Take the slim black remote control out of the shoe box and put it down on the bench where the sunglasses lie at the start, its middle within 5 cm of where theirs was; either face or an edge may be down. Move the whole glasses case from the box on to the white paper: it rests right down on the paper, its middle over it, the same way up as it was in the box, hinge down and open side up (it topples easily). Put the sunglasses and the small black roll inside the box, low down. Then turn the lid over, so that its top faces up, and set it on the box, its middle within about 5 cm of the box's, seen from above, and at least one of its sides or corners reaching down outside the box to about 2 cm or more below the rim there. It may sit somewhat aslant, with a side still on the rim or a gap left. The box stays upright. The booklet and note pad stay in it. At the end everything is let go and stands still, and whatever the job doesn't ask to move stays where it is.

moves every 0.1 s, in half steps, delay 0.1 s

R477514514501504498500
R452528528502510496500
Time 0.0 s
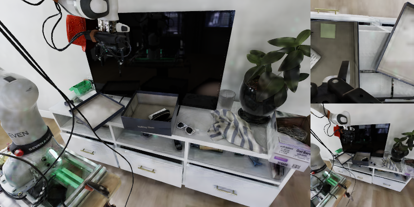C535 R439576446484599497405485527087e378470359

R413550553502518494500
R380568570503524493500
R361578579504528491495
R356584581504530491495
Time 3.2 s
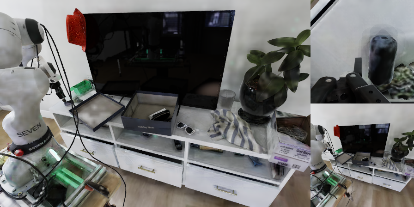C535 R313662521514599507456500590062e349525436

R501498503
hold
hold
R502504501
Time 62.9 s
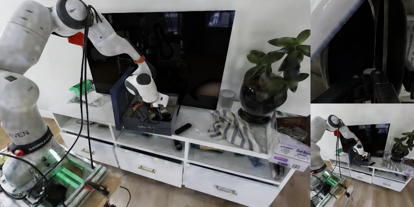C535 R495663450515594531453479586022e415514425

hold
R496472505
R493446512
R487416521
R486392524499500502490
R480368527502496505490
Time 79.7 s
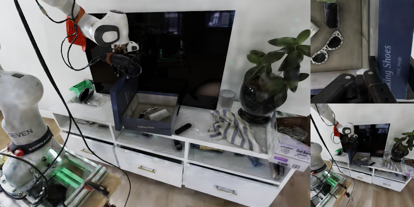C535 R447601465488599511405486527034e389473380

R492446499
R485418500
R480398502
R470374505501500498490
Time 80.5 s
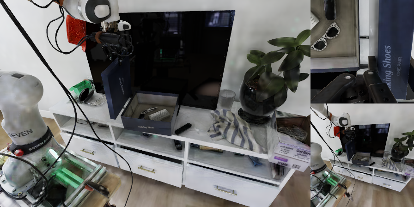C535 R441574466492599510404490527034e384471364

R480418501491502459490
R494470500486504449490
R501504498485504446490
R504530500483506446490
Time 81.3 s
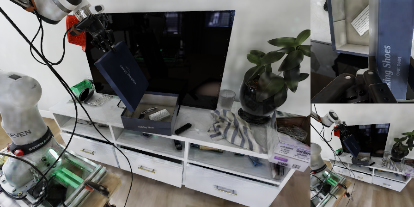C535 R440562464545589495416544530034e374471358

R511588522487502447490
R508602523486502449490
R509610521485504448490
R507620520483506447490
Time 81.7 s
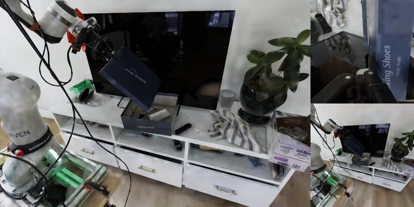C535 R442572465570570490434570529034e374471368

R506628522481508447490
R505640526481508447490
R502650531479510446490
R501658535480510449490
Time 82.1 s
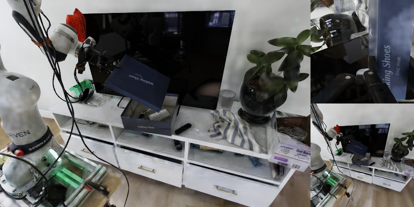C535 R444586464588545483460588526034e380475388

R498664536479510450490
R497668533479510450490
R499670528479510450490
R500654522480510455490
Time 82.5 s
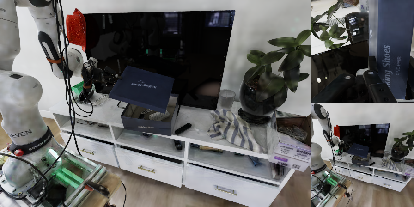C535 R444605468595521478484596522034e386491417

R499636517482510460490
R499594513485508472490
R498556510487506484490
R498526506489504491490
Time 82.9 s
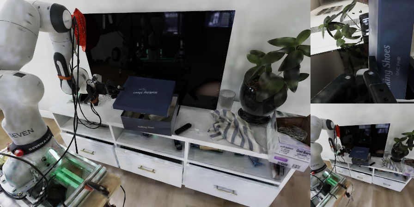C535 R445622470597503474501598518034e386512435

R497510501492504494490
R495506496491502496490
R495508491488502497490
R491512490488502497490
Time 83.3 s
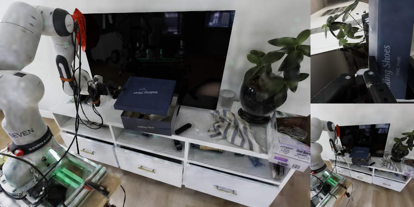C535 R445623471596501473504598519034e386516437

R493512491490502498490
R494510493494504500490
R497506497
hold
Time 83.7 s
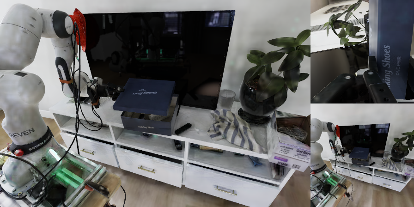C535 R444625470596499473505599514034e384518438

hold
R503496499
hold
hold
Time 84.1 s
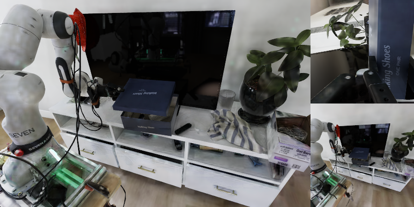C535 R444625470596499472505599514034e384519439

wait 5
R500520500502500496490
R501542503506500492490
R500556504506500490490
R501566509507500488490
R499562513505500487490
R498556514505500489490
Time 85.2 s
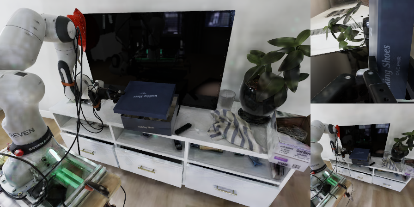C535 R445630470596497471507599515034e384524440

R498550516504500491490
R498546516504498491490
R501532520503498493490
R501522524503496493490
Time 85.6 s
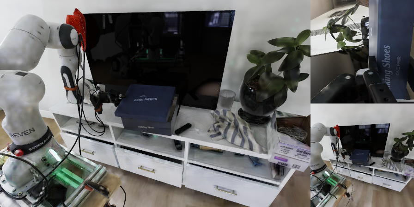C535 R445637470596495471509599515034e383531443

R502514527505496493490
R502510531505494493490
R504512528500494496490
R503516525495494496490
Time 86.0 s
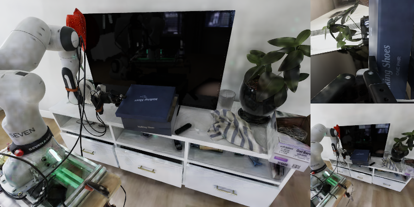C535 R445638472595495471510598516034e383534443

R502520520492494499490
R502522520489494500490
R503522523489494500490
R503522523489494500490
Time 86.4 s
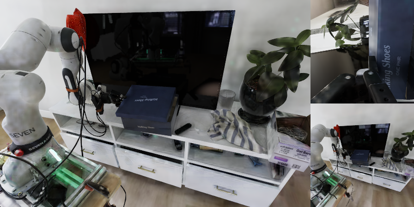C535 R445639473595495471509599514034e383535444

R503522523489494500490
R503524523488494502490
R504520521491494501490
R502518520494492500490
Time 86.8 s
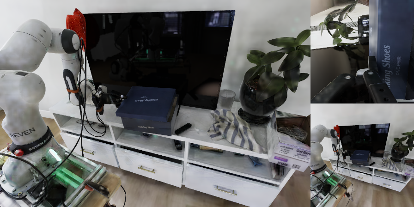C535 R446641474595495471508599508034e383536444

R502516520496492498490
R503514519498494499490
R503514519498494499533
R503514519498494499533
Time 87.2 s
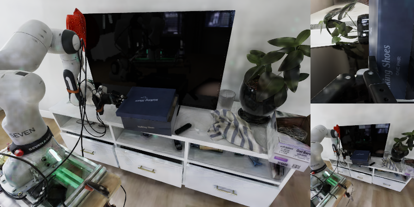C535 R446641474596495471508599507034e383537444

R502514516498494499533
R500514511500496500526
R498512504502498501516
R499508502501500503507
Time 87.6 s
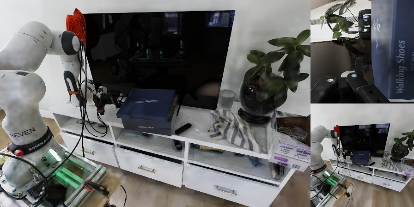C535 R446642476596493474509599506064e382539444

R500504500
hold
hold
hold
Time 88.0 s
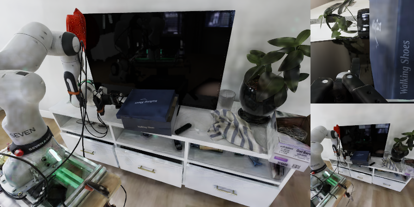C535 R446643477596493474509599506067e382540445

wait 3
R502506496
R502516496500502504500
R502524496501502507500
R502528496501504507500
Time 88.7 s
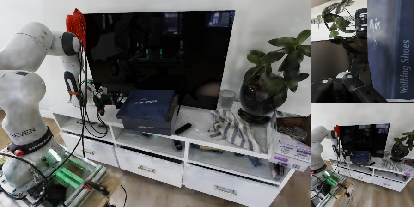C535 R446644477596495474507600507067e382540445

R502524494500504504500
R500518494
R501516492
R500516494
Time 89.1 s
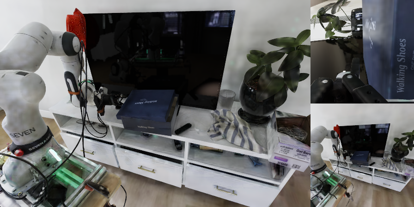C535 R446645477597497474505600507067e382540445

R500516494
R500516494
R500514494
R500510494
R499504497
hold
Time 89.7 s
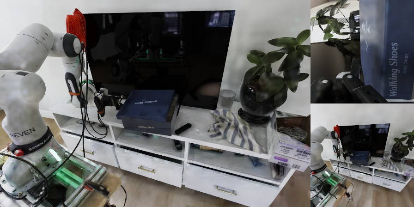C535 R446647476596497473505600507067e382541445

R497498501
R496496498
R498496499
R499496497
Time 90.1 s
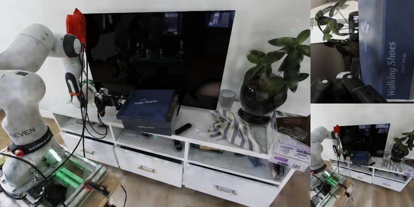C535 R446648477596498473505600507067e383542445

R499496497
R501496498
R501496498
R499496497
R479496504
R457496510
R448482511
R445466512
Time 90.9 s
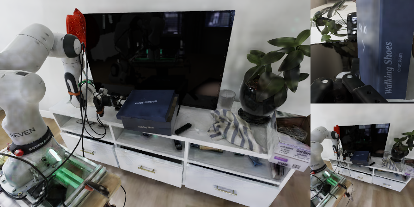C535 R444648477596499472503600507067e382541445

R461444506
R477426497499500497500
R500430489
R516440483
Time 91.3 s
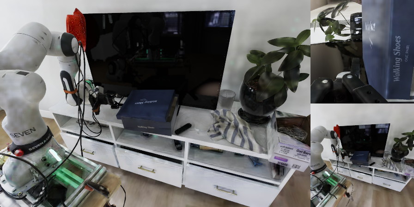C535 R438644478596499471504600507067e380539445

R528456479
R536472476
R540484476
R541490480
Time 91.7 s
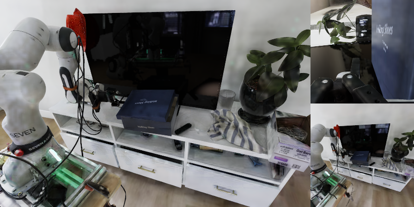C535 R441638475595497470505600506067e381534444

R541494484
R542494487
R534494492504494502500
R523494497504494502500
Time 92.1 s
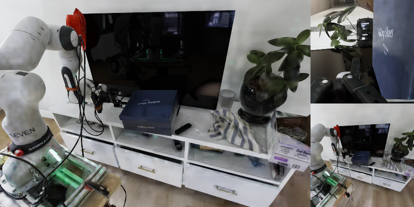C535 R446638472595497469505600505067e383533443

R514494502504494502500
R509494504504492502500
R509494504504492502500
R509494504504492502500
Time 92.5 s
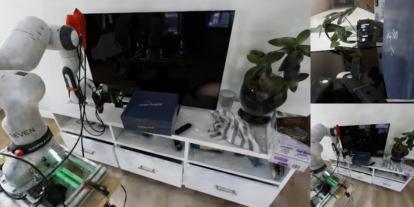C535 R447638472595497469505600505067e383532443

R507494503504494502500
R506494502
R501494503
R499496502
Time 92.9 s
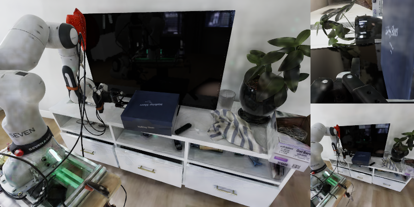C535 R448638472596498471504600506067e384531443

hold
hold
R475502509
R450502516
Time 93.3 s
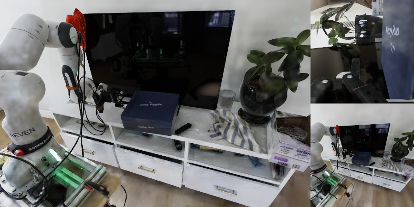C535 R448637472596499472504600507067e383530442

R421488517
R403472516
R393430503499506497500
R393396491499506497500
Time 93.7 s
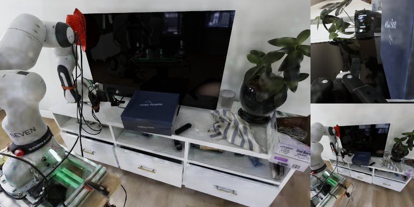C535 R439636475597499474503600507067e379528442

R412392483499508497500
R431400478496506498500
R459432479496506500500
R481460479493506501500
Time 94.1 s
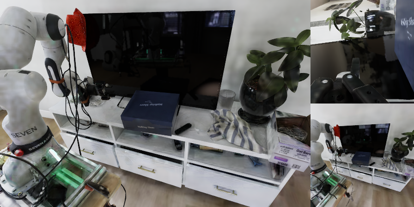C535 R426623475597498474504599510067e373520439

R491480481491506501500
R493492484491508501500
R493496486494508500500
R493496491494508500500
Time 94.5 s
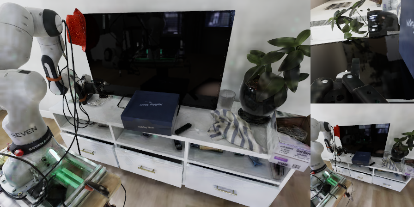C535 R425620474597498474504599510067e372516437

R494496493494506500500
R494498498496504500500
R496500500
hold
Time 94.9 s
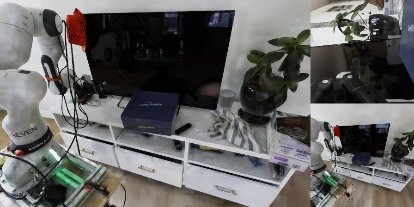C535 R425619473596497473505600507067e372516437

hold
R501502503
hold
R499504502
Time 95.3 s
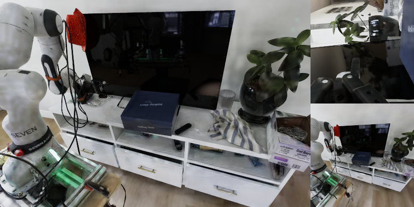C535 R425618473596498472504600507067e373516437

R498504499
R498504499
R500504500
hold
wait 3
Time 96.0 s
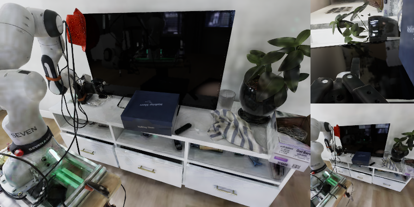C535 R424619473596498472504600506067e373517438

hold
hold
hold
hold
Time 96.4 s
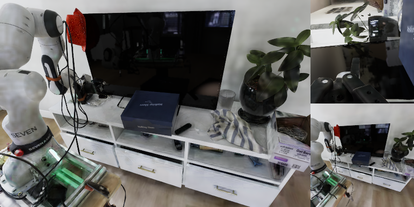C535 R424619473596498471504600506067e373517438

hold
hold
hold
hold
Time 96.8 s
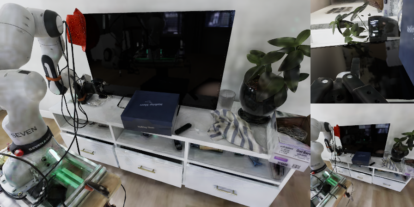C535 R424619473596498471504600506067e373517438

hold
hold
hold
hold
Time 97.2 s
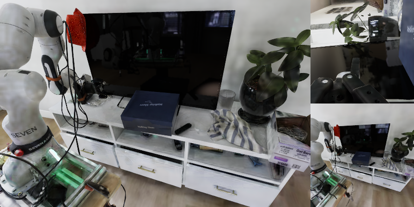C535 R424619473596498471504600506067e373517438

done
